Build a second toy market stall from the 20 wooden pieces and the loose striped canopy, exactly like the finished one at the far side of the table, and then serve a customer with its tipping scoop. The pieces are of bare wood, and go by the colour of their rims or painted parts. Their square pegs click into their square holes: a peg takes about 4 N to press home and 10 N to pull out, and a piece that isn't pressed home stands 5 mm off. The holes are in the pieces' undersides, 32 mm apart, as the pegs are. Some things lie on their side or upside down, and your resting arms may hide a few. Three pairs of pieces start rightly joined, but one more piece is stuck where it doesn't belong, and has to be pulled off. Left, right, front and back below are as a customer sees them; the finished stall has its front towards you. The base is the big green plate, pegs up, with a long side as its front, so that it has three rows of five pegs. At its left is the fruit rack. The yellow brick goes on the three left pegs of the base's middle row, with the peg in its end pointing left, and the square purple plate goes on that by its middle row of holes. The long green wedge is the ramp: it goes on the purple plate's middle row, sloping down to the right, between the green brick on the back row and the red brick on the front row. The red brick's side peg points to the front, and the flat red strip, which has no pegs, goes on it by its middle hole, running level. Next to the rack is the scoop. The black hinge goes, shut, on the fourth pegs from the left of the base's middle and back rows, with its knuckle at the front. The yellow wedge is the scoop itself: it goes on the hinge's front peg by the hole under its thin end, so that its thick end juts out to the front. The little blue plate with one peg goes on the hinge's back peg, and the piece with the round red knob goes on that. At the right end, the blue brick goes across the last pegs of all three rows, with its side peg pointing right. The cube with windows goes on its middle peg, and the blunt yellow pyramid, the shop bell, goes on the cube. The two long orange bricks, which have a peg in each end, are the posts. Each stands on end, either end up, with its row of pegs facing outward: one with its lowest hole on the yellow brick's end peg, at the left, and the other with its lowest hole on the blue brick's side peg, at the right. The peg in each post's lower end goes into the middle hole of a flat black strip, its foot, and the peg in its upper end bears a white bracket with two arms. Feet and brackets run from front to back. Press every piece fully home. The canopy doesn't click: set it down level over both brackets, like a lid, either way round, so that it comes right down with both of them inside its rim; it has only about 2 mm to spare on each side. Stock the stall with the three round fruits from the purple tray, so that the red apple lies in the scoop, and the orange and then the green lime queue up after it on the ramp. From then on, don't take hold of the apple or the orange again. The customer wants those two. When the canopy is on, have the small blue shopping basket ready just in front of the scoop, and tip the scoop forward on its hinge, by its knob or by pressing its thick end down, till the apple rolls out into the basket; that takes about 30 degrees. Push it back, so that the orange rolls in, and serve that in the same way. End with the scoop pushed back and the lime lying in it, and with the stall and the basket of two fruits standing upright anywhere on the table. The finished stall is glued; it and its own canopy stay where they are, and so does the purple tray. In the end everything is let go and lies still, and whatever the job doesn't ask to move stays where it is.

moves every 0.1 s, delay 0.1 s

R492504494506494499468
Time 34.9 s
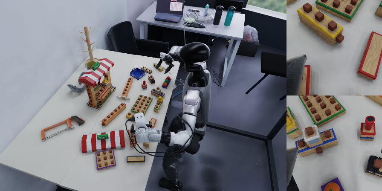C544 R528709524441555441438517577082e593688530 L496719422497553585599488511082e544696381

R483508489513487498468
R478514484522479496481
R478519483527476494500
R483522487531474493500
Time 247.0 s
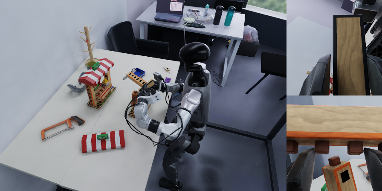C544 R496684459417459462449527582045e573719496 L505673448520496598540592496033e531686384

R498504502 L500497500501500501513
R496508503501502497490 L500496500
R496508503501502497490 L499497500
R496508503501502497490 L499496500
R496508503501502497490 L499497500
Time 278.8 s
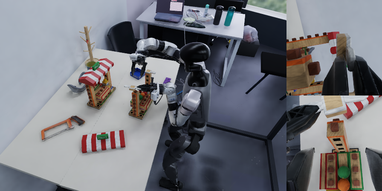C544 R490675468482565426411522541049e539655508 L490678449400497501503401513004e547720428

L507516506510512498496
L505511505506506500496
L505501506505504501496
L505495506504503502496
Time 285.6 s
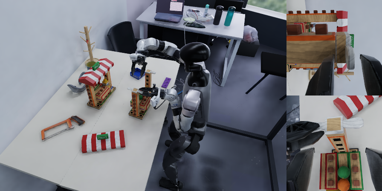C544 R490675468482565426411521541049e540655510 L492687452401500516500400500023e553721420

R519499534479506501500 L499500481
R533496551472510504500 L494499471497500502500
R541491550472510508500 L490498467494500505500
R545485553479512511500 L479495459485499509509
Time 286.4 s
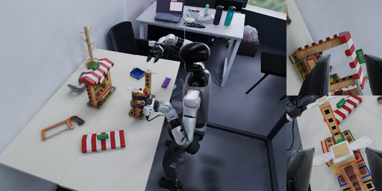C544 R511676506450532419426533559049e575666533 L481686431402492517513408536032e548708390

R509490506499500505500 L442502460464490494500
R502493496498498503500e499504501 L445510467465491487500
R501497498 L449518470466491481500
L457529472468493476500
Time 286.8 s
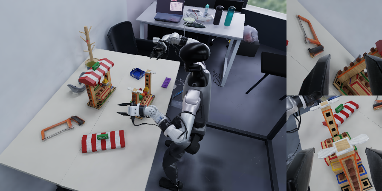C544 R514673509448528420425530559049e580664533 L462689420401507510503432574032e539693382

L463538474469495472500
L470547473471498469500e477491513
L475552472472500467500e474497519
L483555471475502467500
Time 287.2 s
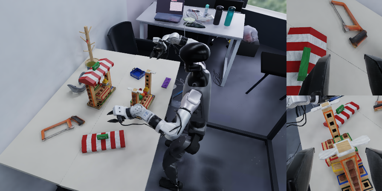C544 R514672509448528420425530559049e580665533 L450703415409541501486466593032e529686385

L487551470477503470500
L492545474484502477500
L493538478489501483500
L495519483494499492500
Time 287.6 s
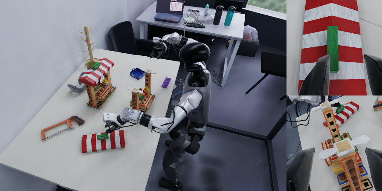C544 R514673509448528420425530559049e580665533 L446721409427568492486496599032e521685393

L496503488498498497500
L499497491
L496492495502497502500
L495489497502498503500
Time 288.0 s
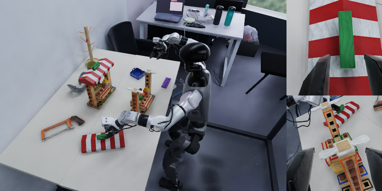C544 R514673509448528420425530559049e580665533 L446726406432572489486502599032e519685396

L495489496502498503500
L496490497502498503500
L497493498502498502500
L498496499
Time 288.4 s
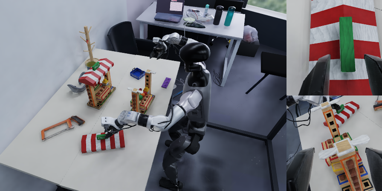C544 R514673509448528420425530559049e580665533 L445724405430571489485500599032e519685395

hold
hold
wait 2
L495507499
L490514498
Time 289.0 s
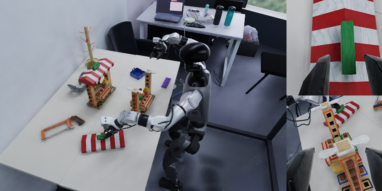C544 R514673509448528420425530559049e580665533 L444724405430571489484499599032e519685396

L490519497
L493520496
L496515496
L497511498
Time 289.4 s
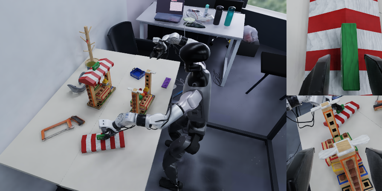C544 R514673509448528420425530559049e580665533 L441729405430571490483498599032e517686399

L498506498
L499504500
L500503501
L501503502
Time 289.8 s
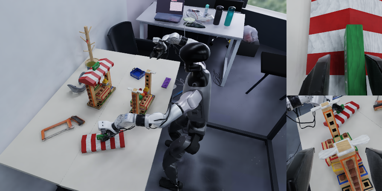C544 R514673509448528420425530559049e580665533 L440730404430570489483498598032e516686401

L501503502499501500474
L501502501499501500474
L500501501499500500486
L501502500499500499493
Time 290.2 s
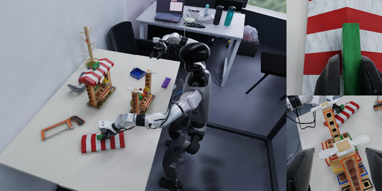C544 R514673509448528420425530559049e580665533 L440730404430570489484499599014e516686401

L501502500500500499493
L501501500500500499493
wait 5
L501491500
L501481500
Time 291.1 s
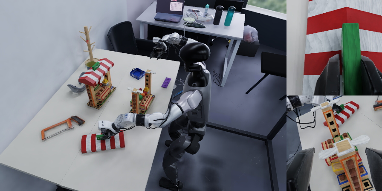C544 R514673509448528420425530559049e580665533 L440730404430571489484499599014e516686401

L498468517501507499490
L493458534503514499490
L498449547503522498490
L506448547502526496490
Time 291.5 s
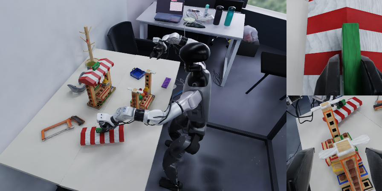C544 R514673509448528420425530559049e580665533 L440719412431572498495498600014e514680402

L517445543501529496490
L522443541502530496490
L530444535501531497490
L534445535502532497490
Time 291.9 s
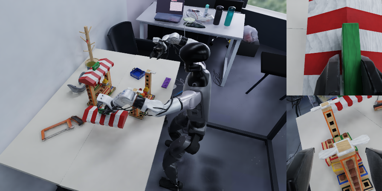C544 R514673509448528420425530559049e580665533 L445698428438575524530494595014e513667405

L537449529501531498490
L538453528501530499490
L541456526501531500490
L543458528502533501490
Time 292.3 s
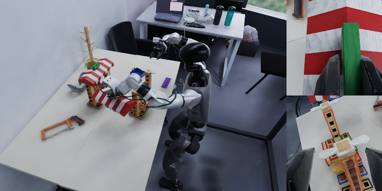C544 R514673509448528420425530559049e580665533 L458679439453574548562490578014e516655406

L548461531502537502490
L551463534502541504490
L553472538501543505490
L551479540501544506490
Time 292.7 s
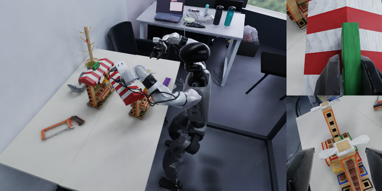C544 R514673509448528420425530559049e580665533 L475664450477571567590489543014e519648405

L548492545501545506490
L545500549502546507490
L539512550502544507490
L535518551503543507490
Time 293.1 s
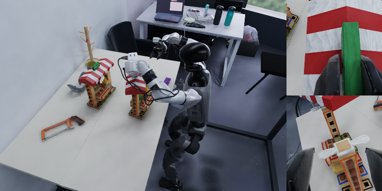C544 R514673509448528420425530559049e580665533 L490664465509571569600494493014e518648410

L523521537504530506490
L512521522505517504490
L504509508504506503490
L505500506504504502490
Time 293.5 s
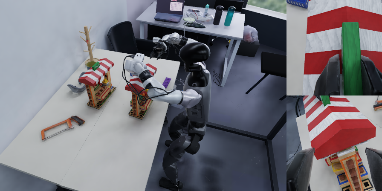C544 R514673509448528420425530559049e580665533 L497674476528572564593497462014e514652416

L503495503503502501490
L503495503503503501490
L502495503502502501490
L502495503502502501490
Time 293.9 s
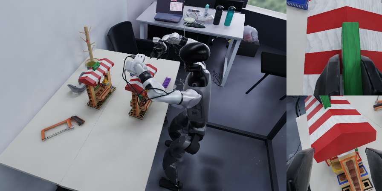C544 R514673509448528420425530559049e580665533 L498674477528572564592499461014e514653415

L501495502
L501496502
L501497501
L501498501
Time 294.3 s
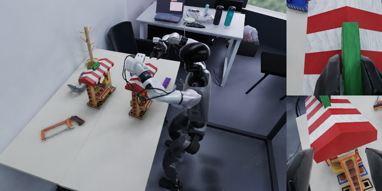C544 R514673509448528420425530559049e580665533 L498673477528571564592500460014e514653416

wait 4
L500501499
L500503499
L500503499
L500504499
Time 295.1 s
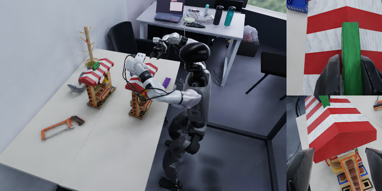C544 R514673509448528420425530559049e580665533 L498673477529571565591500459014e514653415

L500505499
L500506499
L500506499
L500505500
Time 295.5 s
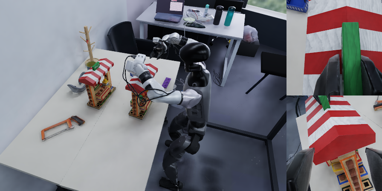C544 R514673509448528420425530559049e580665533 L498674477529571564591500459014e514653415

L499506500
L499507500
L500509499
L500510499
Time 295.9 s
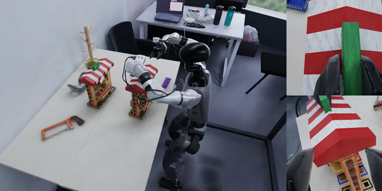C544 R514673509448528420425530559049e580665533 L498676477529571564591500459014e513654415

L500509499
L500507500e501498498
L500504500e502497498
L500504499
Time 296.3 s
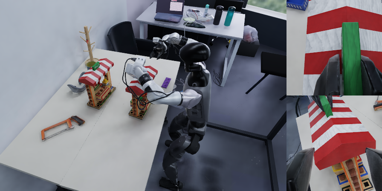C544 R514673509448528420425530559049e580665533 L498678477529571565591501459014e513655414

L500504499
L500503499
L500503499
L500503499
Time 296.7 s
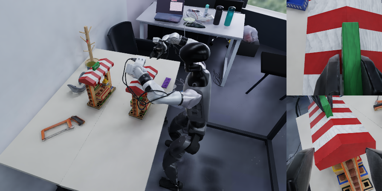C544 R514673509448528420425530559049e580665533 L498679477529571565591501459014e513655413

L500502499
L499502499
L499502499
L499502500
L499502500
L499502500
L500502500499500500519
L500502500499500500519
L500501500500500500515
L500497500
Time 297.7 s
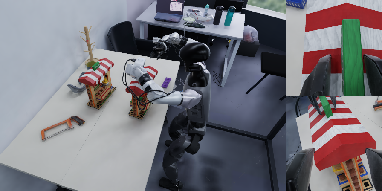C544 R514673509448528420425530559049e580665533 L498680477529571564591499459031e513655413

L500497500
L500497500
L500498500
hold
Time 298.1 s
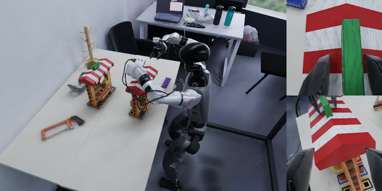C544 R514673509448528420425530559049e580665533 L498680477529571564591499459032e513655413

hold
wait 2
R485510512500511500472 L498490496
R470519523500523501472 L497481492
R457529535500535500484 L492467482502496498500
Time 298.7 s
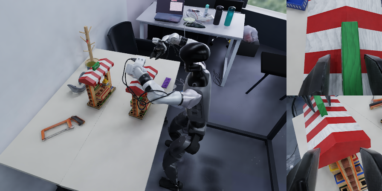C544 R512676511442529424430530565030e580666533 L498677477529570565591501459032e514654413

R452531541501541499500 L489460474505491495500
R454535543502542496500 L481470455508482493500
R459539544502542492500 L477483442510476492500
R467547543503542487500 L479513438507476493500
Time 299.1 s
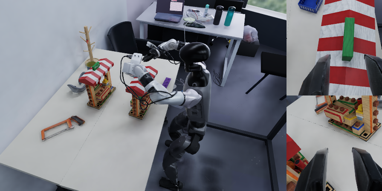C544 R496689525415534460469530590022e578672534 L492665465521564574596500473032e518651407

R472551542504542484500 L484536446504480494500
R479558541507540479500e468530492 L486554453499484496500
R484563539508539476500e460530486 L487557458498488498500
R491565537511535474500 L488553466496491499500
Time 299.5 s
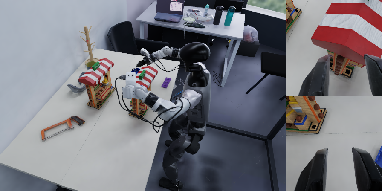C544 R485708537415553504521527594022e568681532 L485677443503561580600494500032e525658390

R496562536514533474500 L489547471496493499500
R499551527512523479500 L493527484498497500500
R500538521509514486500 L497513493
R501517516507507493500 L499503499
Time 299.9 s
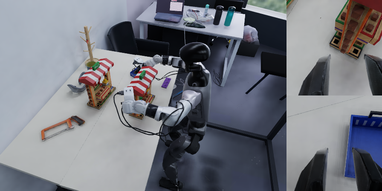C544 R483729546439571536556506583022e555688524 L482691434498564577600494507032e528662387

R499505507505502498500 L500503499
R497496502503499500500 L501503499
R496494500503498501500 L501503499
R497496499
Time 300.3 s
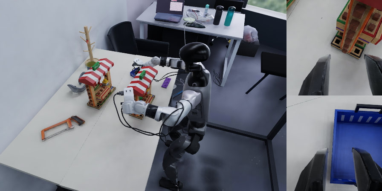C544 R484733549444572541560501580022e552689523 L482692434498564577600495507032e528662386

R496495499
R496495499
R497496500
R498498500
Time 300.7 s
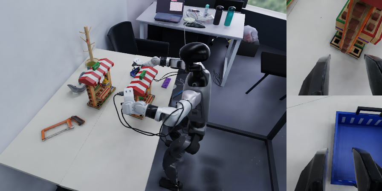C544 R483732549444571542559499581022e552688523 L482692434498564577600494508032e528662386

hold
hold
hold
R495507502499503500500
R491515505499506500500
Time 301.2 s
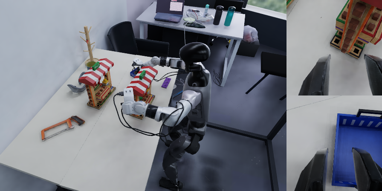C544 R482732549443571542559500581022e551688522 L482692434498564577600494508032e528662386

R492521508500506499500
R497522511501504498500
R501517510502502498500
R504513509502502498500
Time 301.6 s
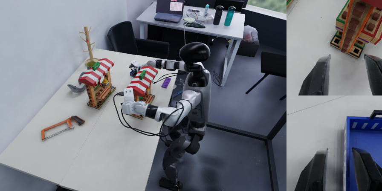C544 R478737549444571543562502578022e544687515 L482692434498564577600494508032e528662386

R505507507
R503504504
R502502503
hold
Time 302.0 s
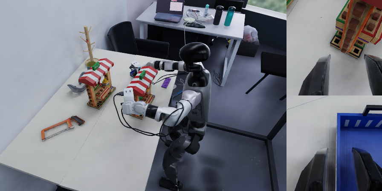C544 R479739551445571544564501577022e540686512 L482692434498564577600494508032e528662386

R501501501501499498478
R501501501501499499478
R500501500501499499491
hold
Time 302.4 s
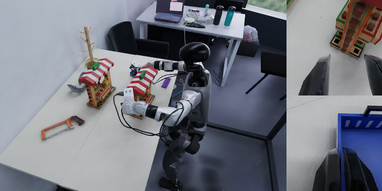C544 R479739552445571545563500577003e540686511 L482692434498564577600494508032e528662386

hold
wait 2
R498499497499499500498
R496496494498498501498
R492489490499496502498
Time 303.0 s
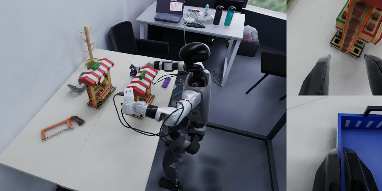C544 R479739551445571545563500578003e540686511 L482692434498564577600494508032e528662386

R489482487499495503498
R495477488499493504498
R502477488498492503498
R518479492499487502498
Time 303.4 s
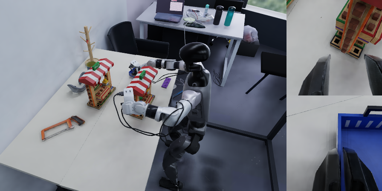C544 R478735549442570541558499581003e546687517 L482692434498564577600494508032e528662386

R526480486498482502498
R541482481499475503498
R548482473498469504498
R554482465498464504498
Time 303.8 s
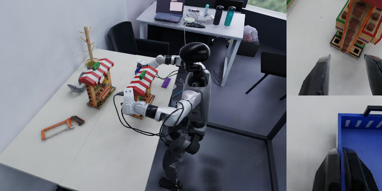C544 R493733547437573528539498592003e564687528 L482692434498564577600494508032e528662386

R554481458497462505498
R551480455497463506498
R546479455498464507498
R535478455499467509498e521450492
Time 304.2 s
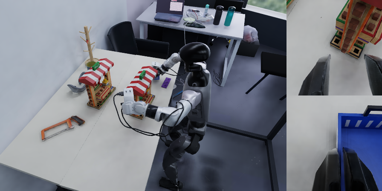C544 R518733536435576498499502600003e585674533 L482692434498564577600494508032e528662386

R528479457500470509498e495447489
R524480449499468510498
R527483444499467509498
R534495433497467504498e485483494
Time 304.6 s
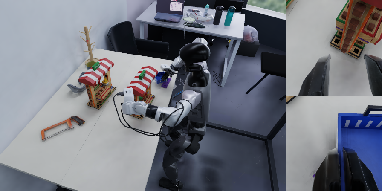C544 R533729521437573474462501593003e587657530 L482692434498564577600494508032e528662386

R533500428498466502498
R523503435499471501498
R513503445500477501498
R504504456501482500498
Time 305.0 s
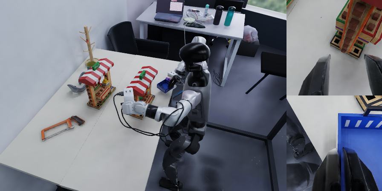C544 R542729499449571450432502573003e585657529 L482692434498564577600494508032e528662386

R499505461502483499498
R496506466503484499498
R498509469505485497498
R503514470504486494498
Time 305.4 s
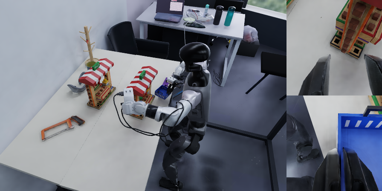C544 R538728484456568441419499558003e592674531 L482692434498564577600494508032e528662386

R502514468503486494498
R497515469502487494498
R493516470502488495498
R491520481502493495498
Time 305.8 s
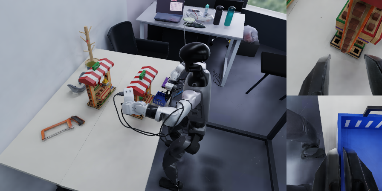C544 R535731471469569435409499542003e582689531 L482692434498564577600494508032e528662386

R490522491502498496498
R491519498502501497498
R491513499
R495506500
